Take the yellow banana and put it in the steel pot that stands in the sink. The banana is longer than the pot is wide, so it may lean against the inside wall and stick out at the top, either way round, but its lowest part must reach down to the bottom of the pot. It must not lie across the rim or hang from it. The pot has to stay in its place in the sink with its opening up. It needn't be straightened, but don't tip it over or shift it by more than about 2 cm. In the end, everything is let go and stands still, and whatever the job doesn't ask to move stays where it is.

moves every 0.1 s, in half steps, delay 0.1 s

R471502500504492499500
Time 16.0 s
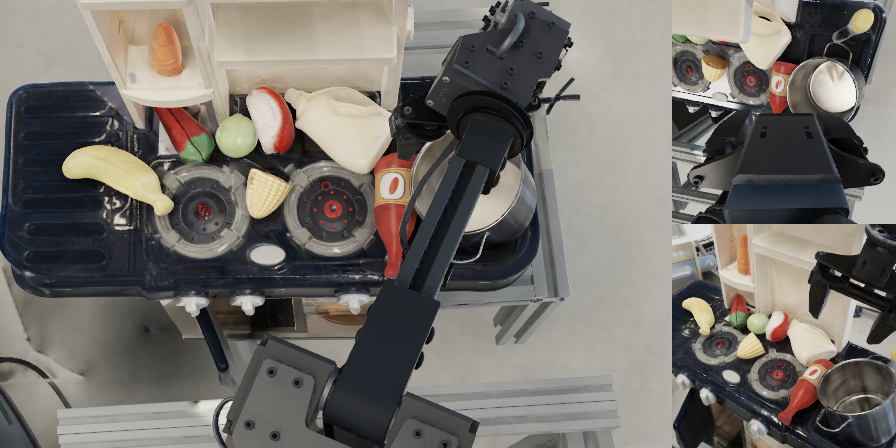C572 R520675322481598500403481485052

R447504497511484497500
R441504495511482497500
R441506495511482497500
R437508496516480496500
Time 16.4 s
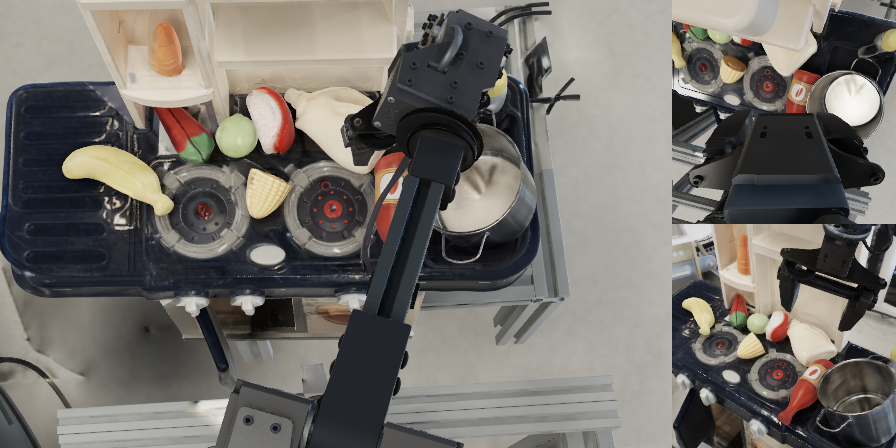C572 R511675322482598504405484473052

R452506494513484498500
R452510494513480498500
R440514497518476497500
R458508494511482499500
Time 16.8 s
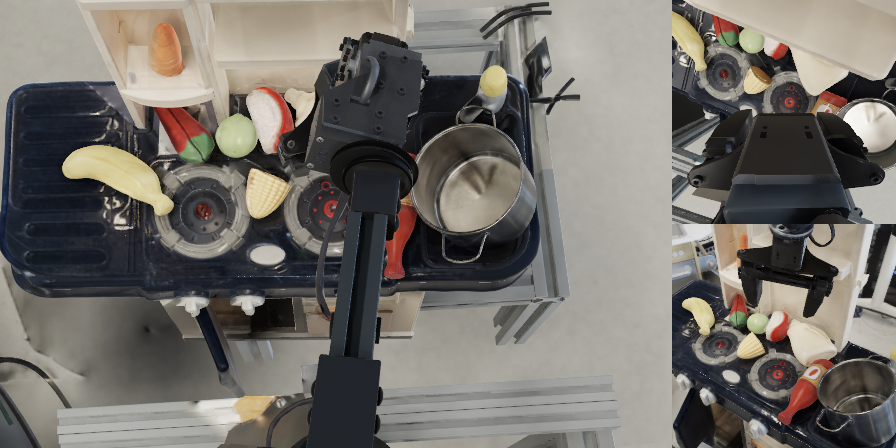C572 R499677322483598513410490458052

R460510495511482499500
R447518497518476497500
R433522493518470495500
R435524494518470495500
